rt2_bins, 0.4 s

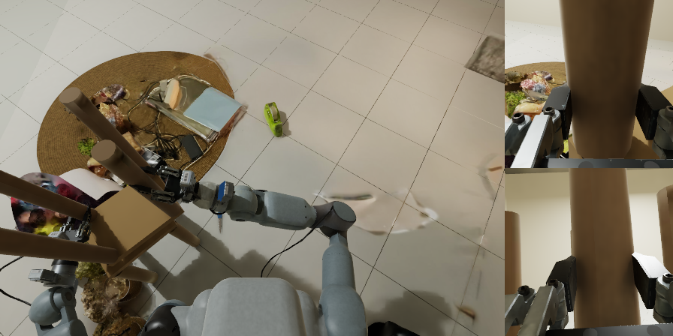R 341 302 871, 10 89 44, 99 -10 -2, 43. L 331 593 599, 99 5 -10, 7 -99 13, 44. Camera 100 0 1458, 41 1 -91, 1 -100 -1

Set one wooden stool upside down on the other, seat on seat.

0 111 149 99 143 114 141 255 108 162 116 143 114 141 255
